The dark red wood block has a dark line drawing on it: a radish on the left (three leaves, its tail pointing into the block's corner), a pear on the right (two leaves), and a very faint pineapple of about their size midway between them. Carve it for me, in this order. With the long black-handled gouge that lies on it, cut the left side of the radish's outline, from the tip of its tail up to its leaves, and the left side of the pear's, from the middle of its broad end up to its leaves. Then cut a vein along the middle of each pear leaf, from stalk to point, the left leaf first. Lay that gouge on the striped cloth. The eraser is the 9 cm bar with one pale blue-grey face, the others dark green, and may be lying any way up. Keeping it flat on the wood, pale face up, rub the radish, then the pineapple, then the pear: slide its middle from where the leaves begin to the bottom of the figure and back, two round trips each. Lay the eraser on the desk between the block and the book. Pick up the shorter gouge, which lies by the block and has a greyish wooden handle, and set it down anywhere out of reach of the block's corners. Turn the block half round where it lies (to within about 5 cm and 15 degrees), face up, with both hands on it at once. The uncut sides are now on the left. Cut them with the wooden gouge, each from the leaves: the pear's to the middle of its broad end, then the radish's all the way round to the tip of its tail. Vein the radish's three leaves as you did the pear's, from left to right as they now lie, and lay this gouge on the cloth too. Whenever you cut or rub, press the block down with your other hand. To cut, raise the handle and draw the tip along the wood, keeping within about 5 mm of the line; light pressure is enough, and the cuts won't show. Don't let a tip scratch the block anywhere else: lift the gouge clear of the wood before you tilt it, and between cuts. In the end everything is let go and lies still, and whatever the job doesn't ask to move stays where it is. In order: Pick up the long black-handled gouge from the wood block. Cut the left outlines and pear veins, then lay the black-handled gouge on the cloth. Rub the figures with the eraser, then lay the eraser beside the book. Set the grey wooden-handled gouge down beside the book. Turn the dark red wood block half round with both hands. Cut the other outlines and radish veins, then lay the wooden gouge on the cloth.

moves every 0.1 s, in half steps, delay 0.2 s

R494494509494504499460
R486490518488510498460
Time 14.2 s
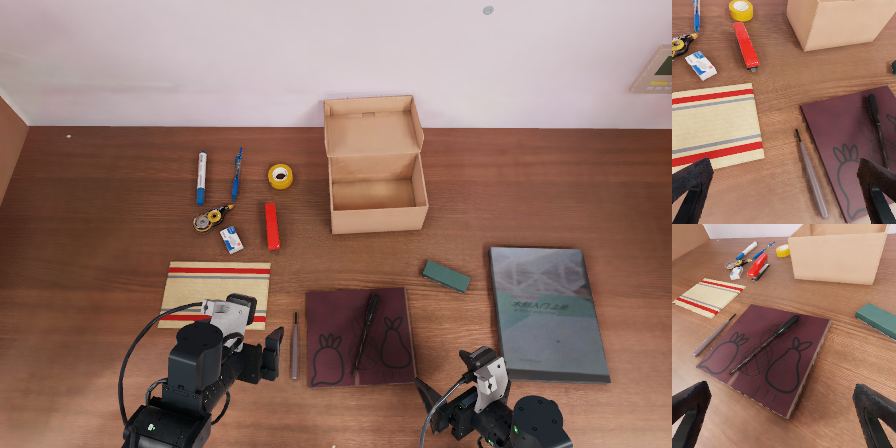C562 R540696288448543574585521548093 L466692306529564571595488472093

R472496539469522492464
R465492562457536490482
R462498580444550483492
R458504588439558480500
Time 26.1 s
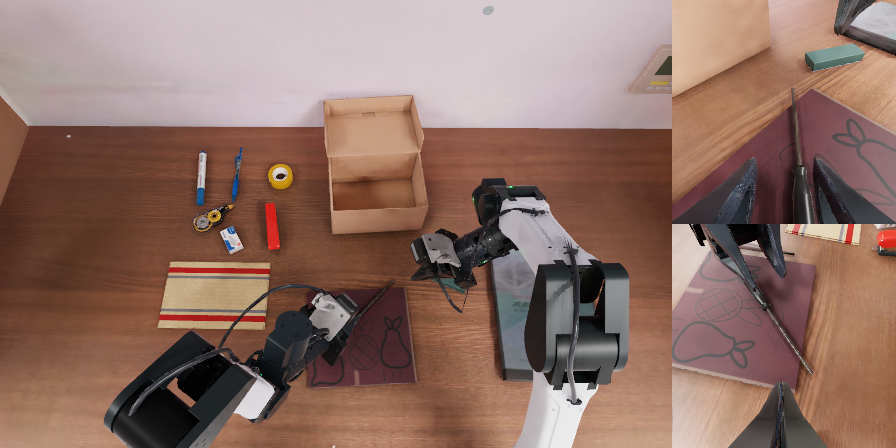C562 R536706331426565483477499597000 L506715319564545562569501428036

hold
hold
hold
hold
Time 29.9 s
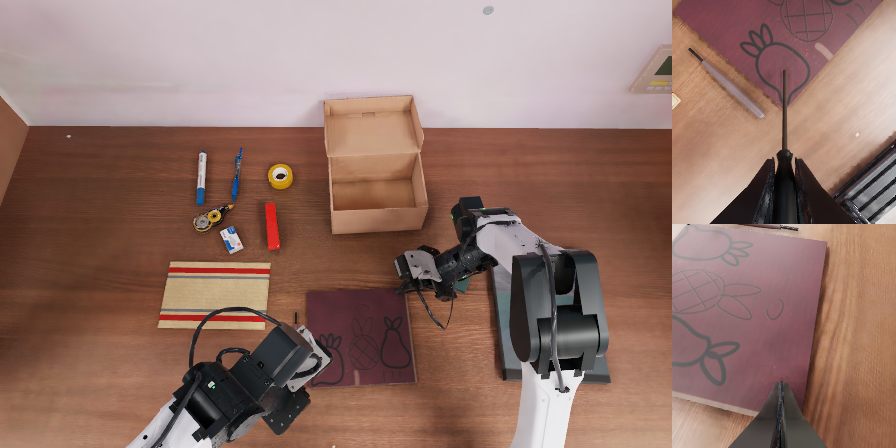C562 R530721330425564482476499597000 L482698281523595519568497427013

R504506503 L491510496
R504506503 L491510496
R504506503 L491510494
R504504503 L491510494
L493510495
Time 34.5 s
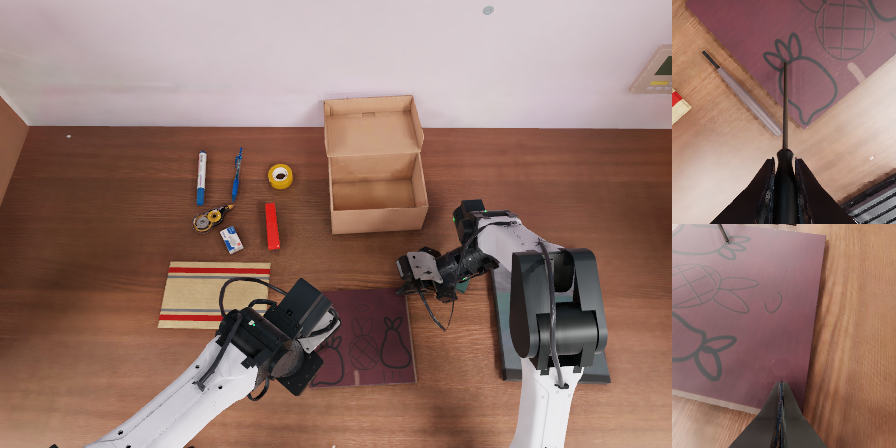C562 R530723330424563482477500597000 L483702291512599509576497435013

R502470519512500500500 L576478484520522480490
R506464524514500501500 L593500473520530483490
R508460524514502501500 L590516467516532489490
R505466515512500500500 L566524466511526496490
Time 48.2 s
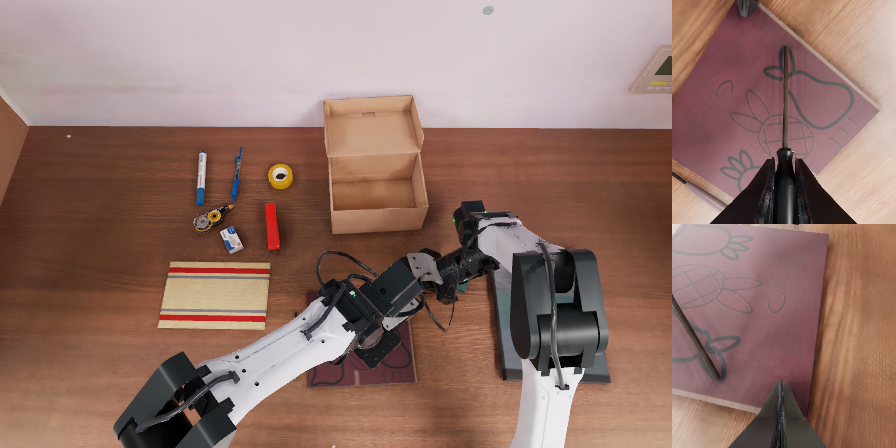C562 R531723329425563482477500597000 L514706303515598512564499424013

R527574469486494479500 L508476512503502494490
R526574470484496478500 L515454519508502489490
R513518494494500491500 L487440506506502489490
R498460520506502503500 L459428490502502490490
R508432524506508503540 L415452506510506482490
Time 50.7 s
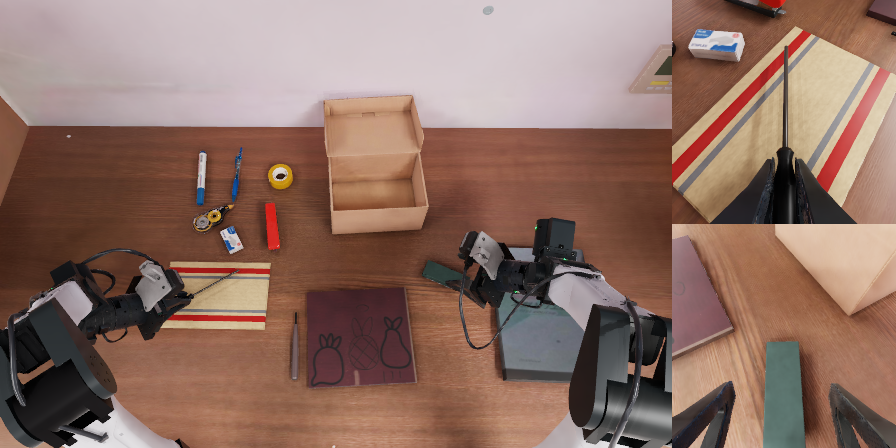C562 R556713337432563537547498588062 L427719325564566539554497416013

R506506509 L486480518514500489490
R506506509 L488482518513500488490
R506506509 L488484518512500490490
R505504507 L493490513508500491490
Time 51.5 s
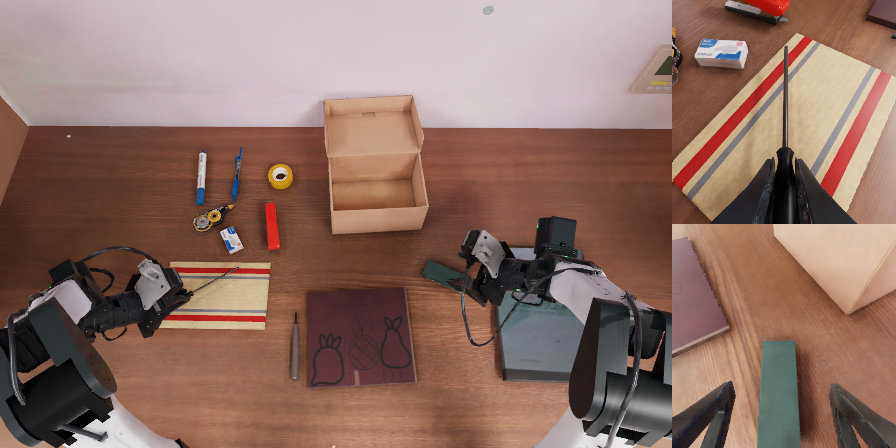C562 R557714338431562537547500588062 L427718327565565540553500415013

L496494509506500491490
L496494509506500491490
L496496507505498493490
L496496507505498493490
L496496507505498493490
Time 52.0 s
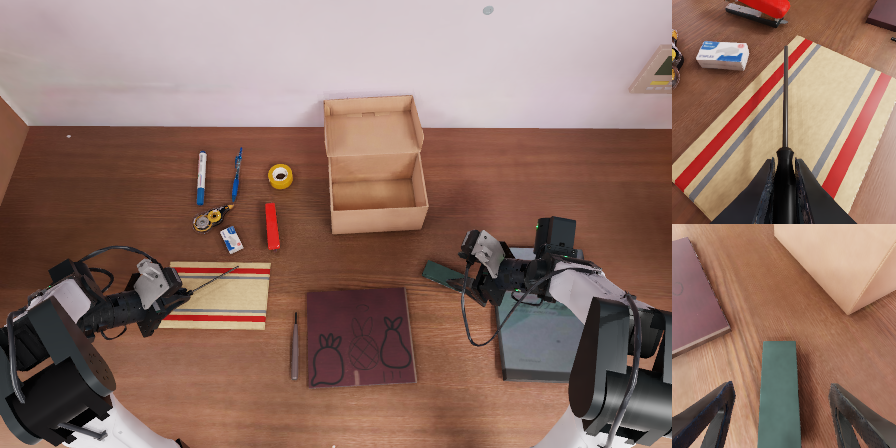C562 R556714338431562537547500588062 L427718327566564541553500415013

L497496506504498493490
L497498506504500493490
L495498507503500494490
L495498507505500495490
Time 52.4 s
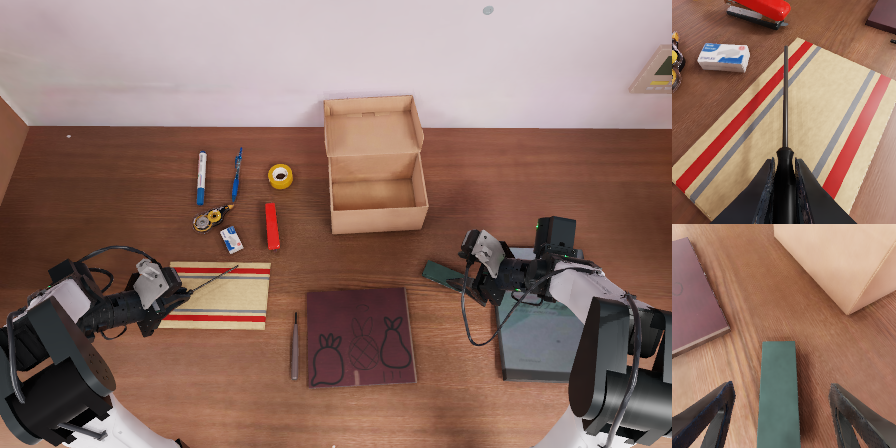C562 R556714338431562537547500588062 L427717327566563541553500415013

L496496507505498495490
L497496506503498494490
L497496506503498494490
L497496506503498494490
L497496506503498494490
R500518490 L502514498502498492490
R500536478496498501500 L506532491502498490490
R499556473496498501500 L508540489500496488490
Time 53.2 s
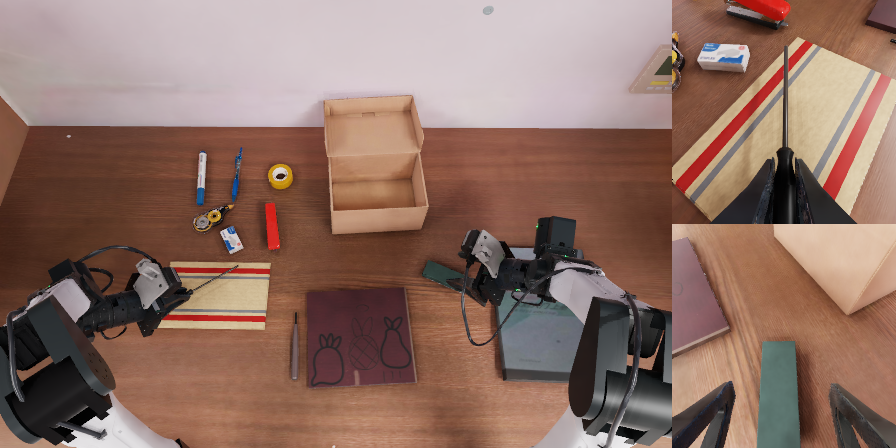C562 R557714338431562537547500588062 L427718327566563541553500415013

R498570469494496501500 L511544488499498485490
R495560473496496501500 L507530493500498488490
R494546476 L505522495502498490490
R496532481 L505512495502498492490
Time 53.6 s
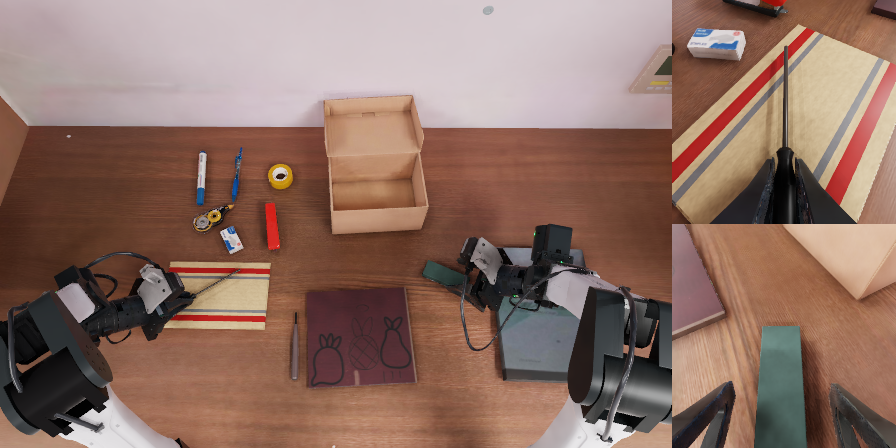C562 R557721337430562536546500589062 L427723327567562541553499415013

R495526483 L507508495499500496490
R497516485496500499460 L507504495499500496524
R496512487496500497460 L507502497498500498524
R496508491496500497460 L509500496498500498517
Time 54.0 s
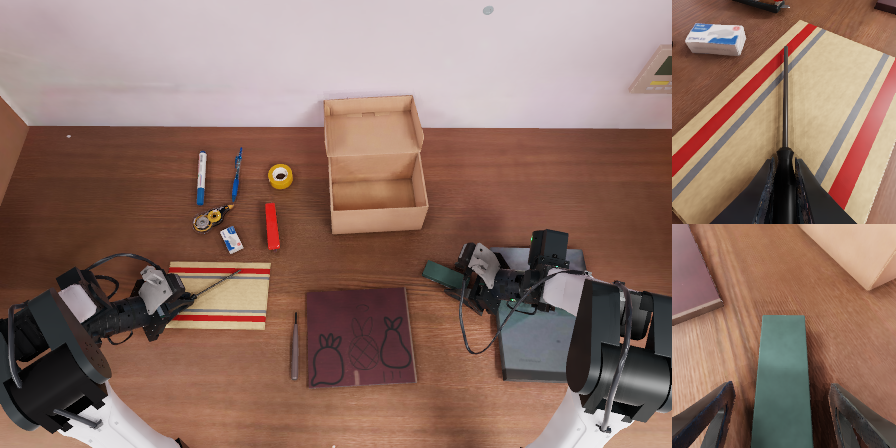C562 R557724337429561536545499590051 L427724327567561542553500415016

R495504493499500496469 L511496496
R496498497499500496469 L504472503500500500500
R498494502501502496469 L498450510502500502500
R499478506501502494490 L498430512503500505500
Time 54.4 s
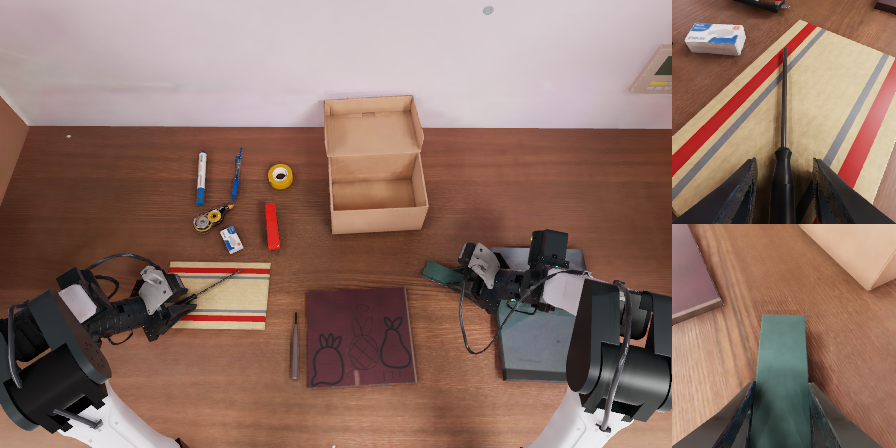C562 R557724337429561536545499590033 L427724327567561542553499415036

R496460507504500493490 L495422515507500507500
R516436501501496474490 L497434514507500507500
R533416496498492457490 L500452512505502505500
R564406496496484428490 L500472510
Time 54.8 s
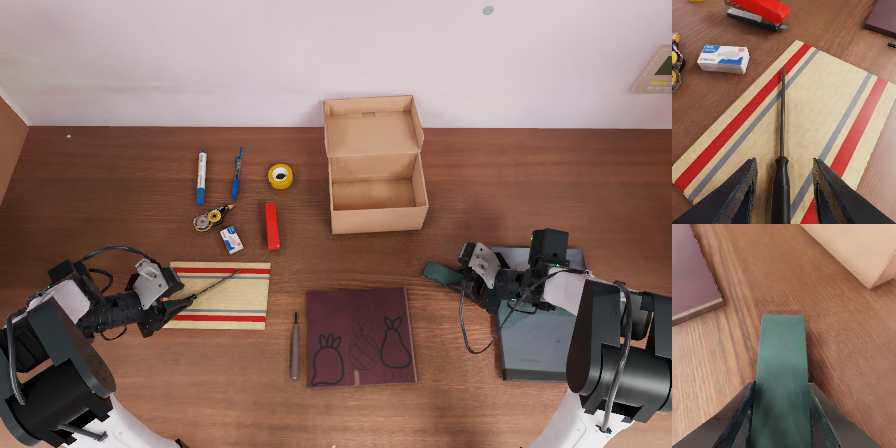C562 R557723336430563533545502589033 L427716327566563541553500415036

R589410493494478407490 L496482507
R607422484489474390490 L493492507505498497500
R620428479484474383490 L489498504505498493500
R627452474477478377490 L491498504505498493500
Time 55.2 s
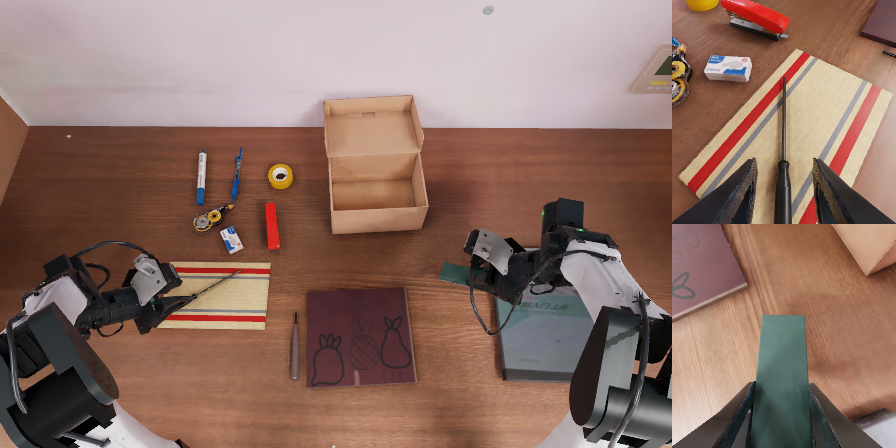C562 R565708332450584519538502592033 L427713327566563541553500415036

R634470473474482375490 L495498505505498493500
R636490460471486370490 L497498506503500494500
R637502447467488367490 L497498506503500494500
R636502451471492370490 L497498506503500494500
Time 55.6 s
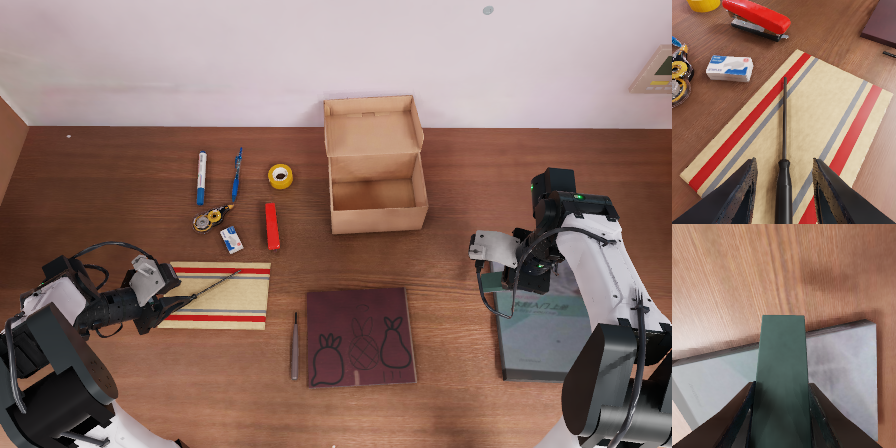C562 R579701328500600501526499597033 L427713327566563542553500415036

R633496455474492373490 L497498506503500494500
R617488466479492388490 L497498506503500494500
R598480477485492401490 L496498507503500494500
R576486484490496427490 L496498507503498494500
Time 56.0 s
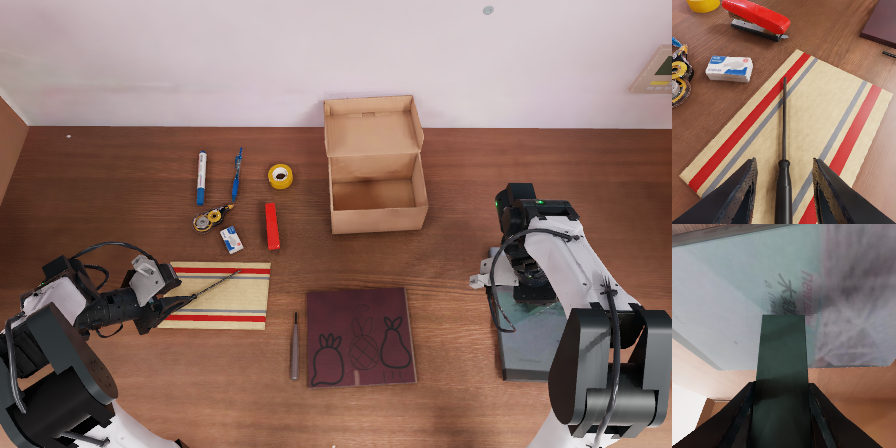C562 R594703321554583487520503598033 L427713327566563542553501415036

R562494488494498446490 L497498506503498494500
R545502488497500463490 L497498506503498494500
R533506488497500473490 L497498506503498494500
R523500488498500479490 L497498506503498494500
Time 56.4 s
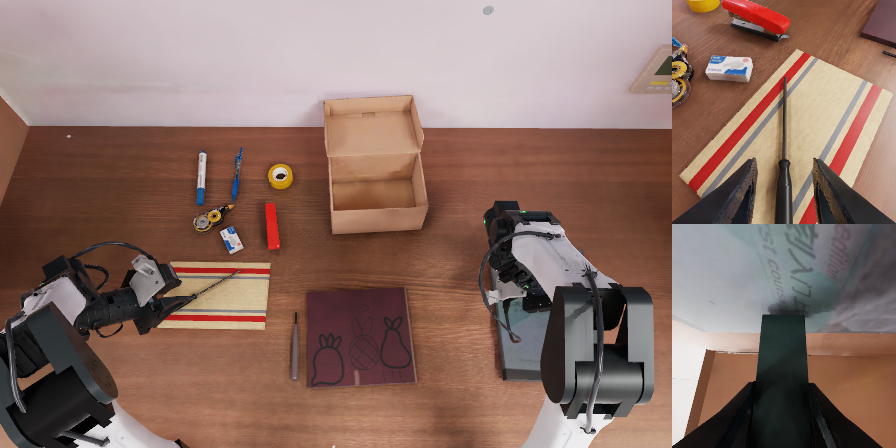C562 R603705319576563483519504598033 L427713327566563541553500415036

R516494491499498484490 L499498504501498494500
R507484497505496485490 L499498504501498494500
R500472502509492485490 L499498504501498494500
R500472500509494485490 L497498504503500494500
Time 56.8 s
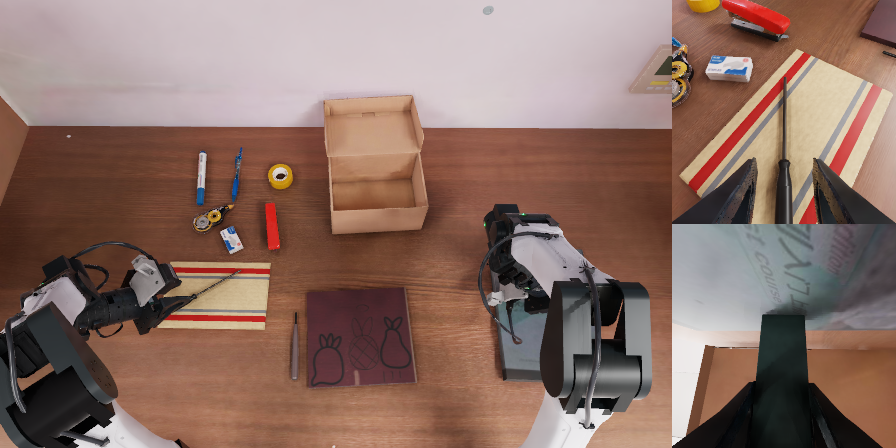C562 R605705319578560483520503598033 L427713327566563541553500415036

R503472496507494487490 L497498506503500494500
R502472498507496487490 L497498506
R504472499507496487490 L497498506
R504472499507496487490 L497498506
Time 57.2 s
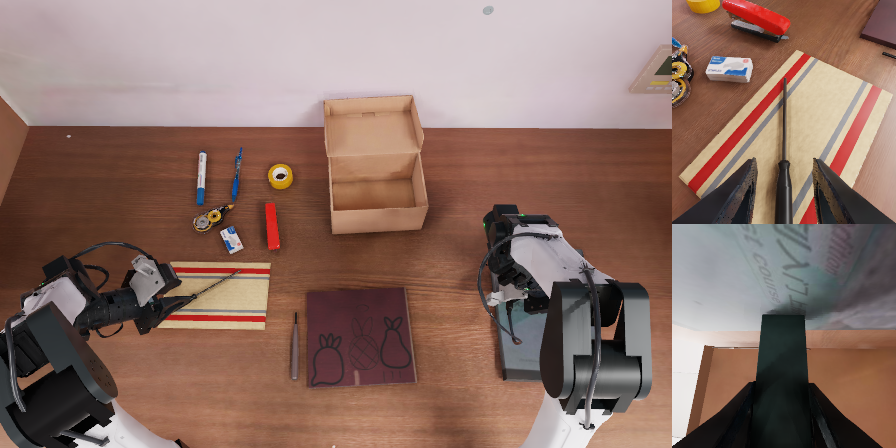C562 R605705319579560483519502598033 L427713327566562542553500415036

R504472499507494487490 L497498506
R504472499507494487490 L497498506
R504472499507496487490 L497498506
R504472499507496487490 L497498506
R504474499507496487490 L497498504
R504474499507496487490 L498498502
R504474499507494487490
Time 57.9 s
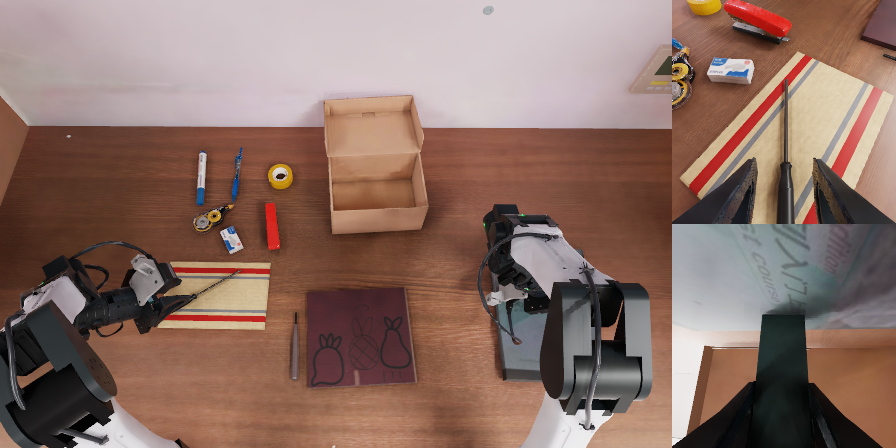C562 R605705319579560483519501598033 L427713328567561542553500415036

R504474499507496487490
R504472499505496487490
R498488498503492484509
R490502498500490480500
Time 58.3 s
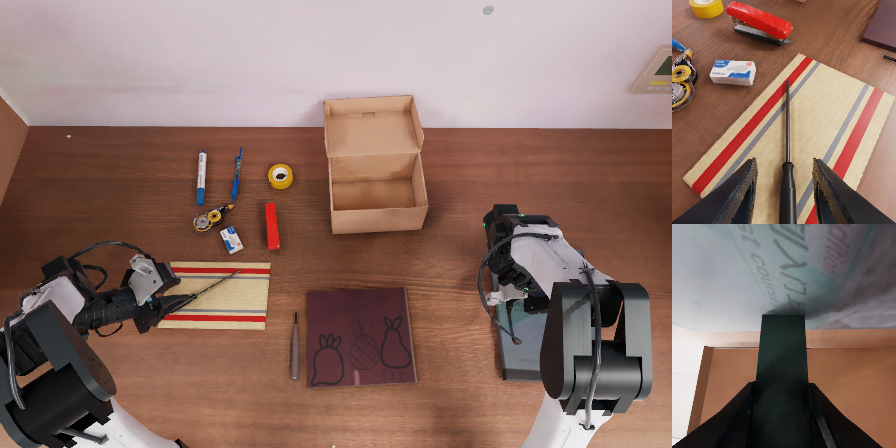C562 R605705319579560484520501598033 L426713328567560543553501415036

R490502498500490478500
R492504498500492480500
R494504499502496488500
R491504502505498497500
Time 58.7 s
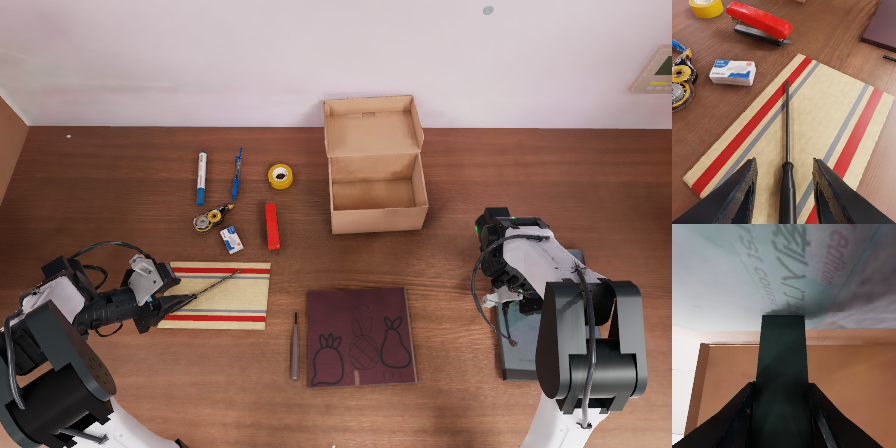C562 R603706320581557486517501599033 L426713328567560543553501415036

R478514506505504507500
R464524509507508516500
R464534509513524527500
R466542508517538538500
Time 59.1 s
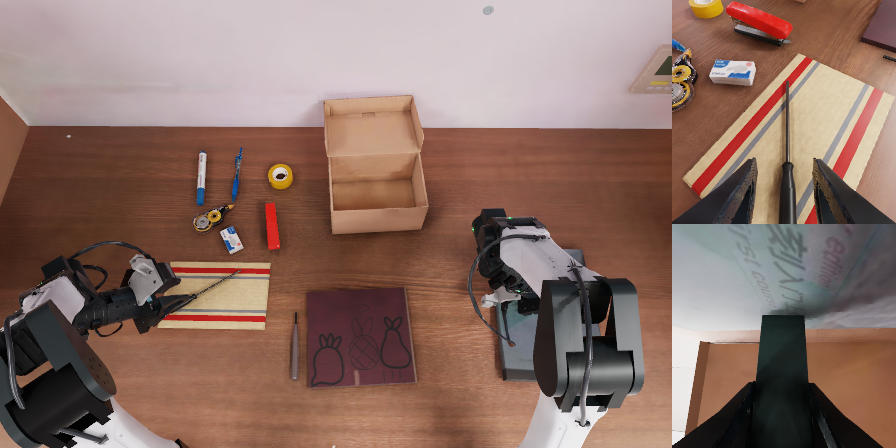C562 R602706320581556486517500599033 L426713328567560543553501415036

R470548508521550547500
R472554509526558552500
R476558509529564551500
R474566509531566551500
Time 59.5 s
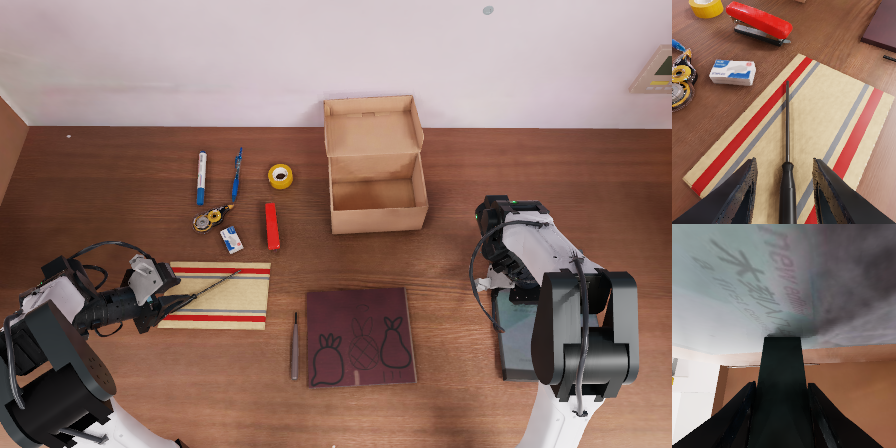C562 R599708322568570478533498594033 L426713328567560543553501415036

R480550508532562543500
R487528506532558537500
R488522489519544526500
R486524479511534518500
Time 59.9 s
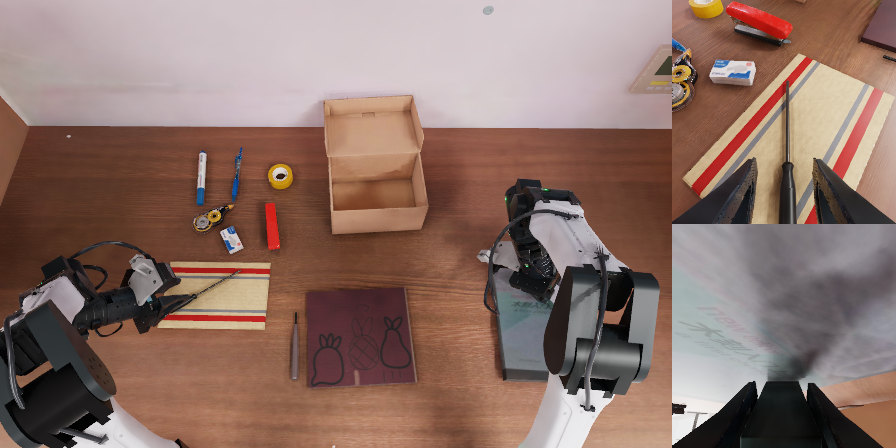C562 R598714326542588476561493579033 L426713328567560543553501415036

R485516481504518511525
R487512481499508504525
R497500485505502505513
R503496484509500508500
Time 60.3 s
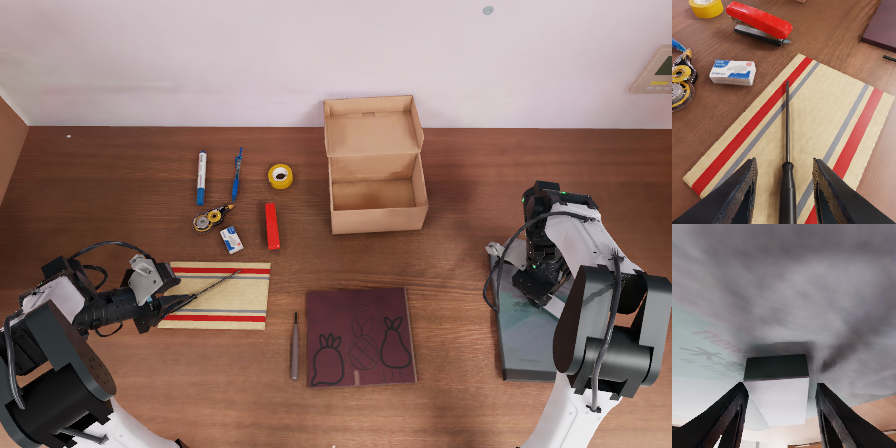C562 R597717325529593476573496569051 L426713328567560543553501415036

R508486481520498520500
R510478482531494530500
R510470482543488543500
R505464485551482553500
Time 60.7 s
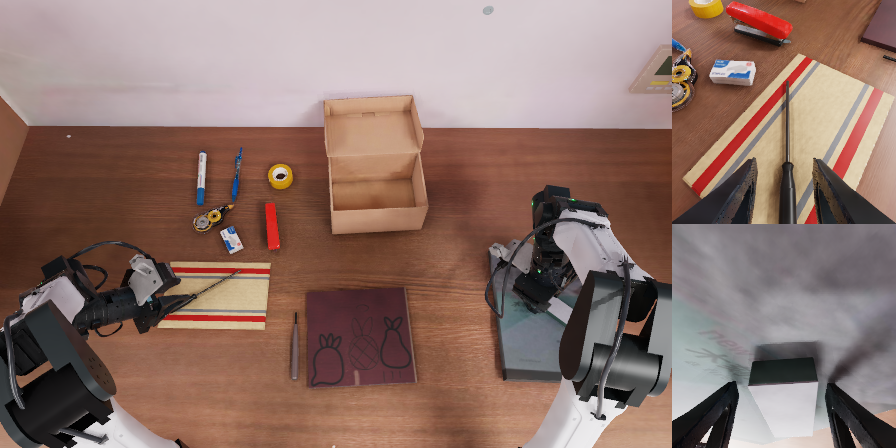C562 R598718323521596481574497567057 L426713328567560543553501415036

R497464485554478559500
R490464488557474562500
R482476488556474568500
R476484489555474572500
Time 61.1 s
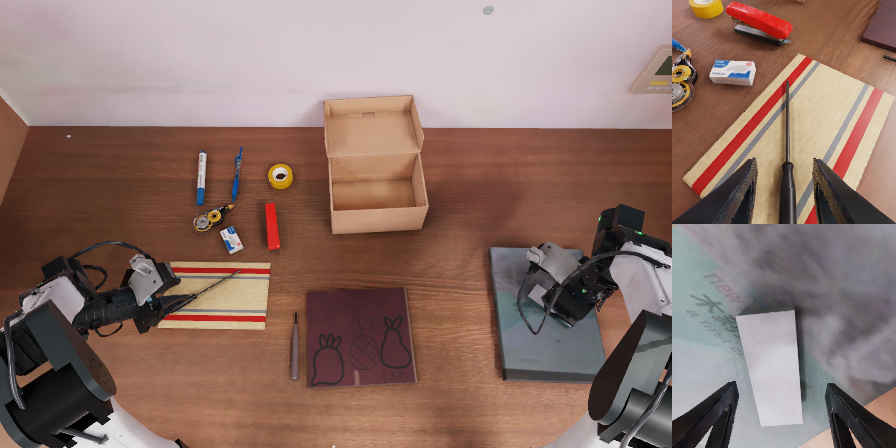C562 R603714320495600507574499567057 L426713328567560543553501415036

R483474505557476560500
R490468518557476550500
R488472518546480538500
R492474519537486528500
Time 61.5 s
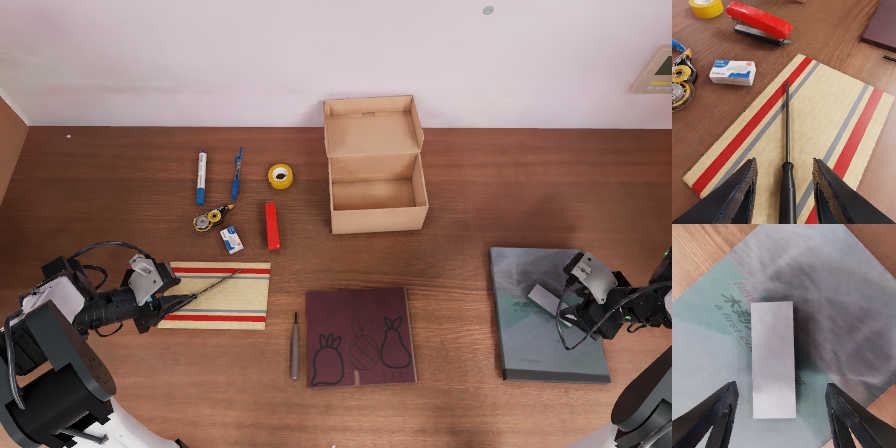C562 R606711319463587532569503572057 L426713328567560543553501415036

R495476515527490518500
R498482510520494514500
R498490508513496507500
R495494505507496504500
